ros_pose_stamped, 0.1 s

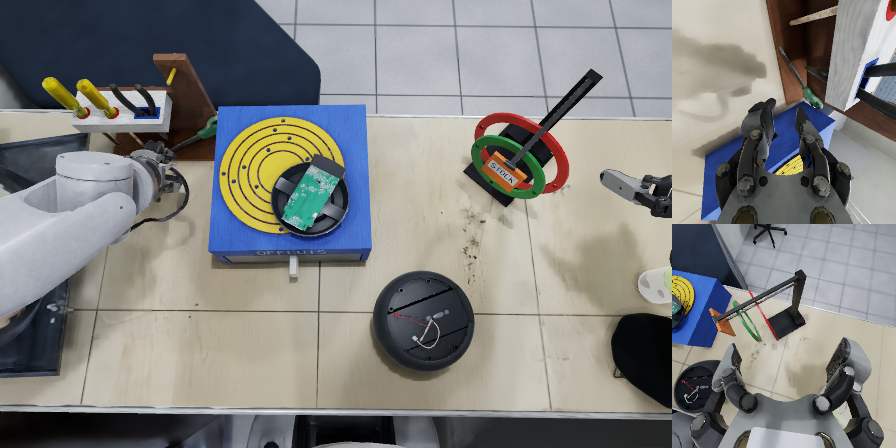R 457 -348 296, 79 22 -58, 27 -96 0, 121. L 531 338 102, 55 7 -83, 83 -14 54, 25. Camera 240 37 753, 28 0 -96, 1 -100 0
right_pose: {position: {x: 0.4569, y: -0.3480, z: 0.2960}, orientation: {x: -0.881, y: -0.119, z: -0.454, w: 0.061}}
right_gripper: {position: 0.1206}
left_pose: {position: {x: 0.5314, y: 0.3381, z: 0.1022}, orientation: {x: 0.716, y: 0.636, z: 0.237, w: 0.163}}
left_gripper: {position: 0.0247}

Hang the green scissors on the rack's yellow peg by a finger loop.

left_pose: {position: {x: 0.5506, y: 0.3321, z: 0.0805}, orientation: {x: 0.627, y: 0.691, z: 0.267, w: 0.241}}
left_gripper: {position: 0.0236}
